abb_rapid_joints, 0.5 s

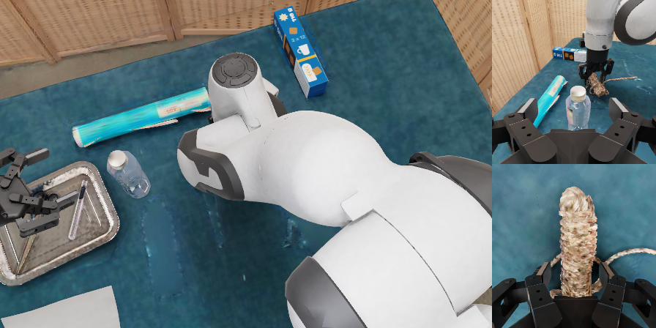R joints 33 29 -14 -122 13 150 16, 539 -68 31, 0 -1 -100, -78 -63 0, 59. L joints 11 -2 13 -144 -75 111 95, 483 245 238, 40 -82 -42, -90 -43 -2, 85. Camera 169 3 995, 33 -8 -94, -23 -97 0
T_ROB_R: MoveAbsJ [33.5,28.6,-13.9,-122.5,12.6,149.6,16.3], vmax, fine, tool0;
T_ROB_R: g_MoveTo 59.4;
T_ROB_L: MoveAbsJ [11.1,-2.1,13.0,-143.8,-75.0,110.8,95.0], vmax, fine, tool0;
T_ROB_L: g_MoveTo 84.5;

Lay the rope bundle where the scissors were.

T_ROB_R: MoveAbsJ [33.6,28.4,-14.0,-122.8,12.6,149.7,16.1], vmax, fine, tool0;
T_ROB_R: g_MoveTo 59.5;
T_ROB_L: MoveAbsJ [12.1,-4.3,14.0,-143.9,-71.4,108.6,91.8], vmax, fine, tool0;
T_ROB_L: g_MoveTo 85.0;
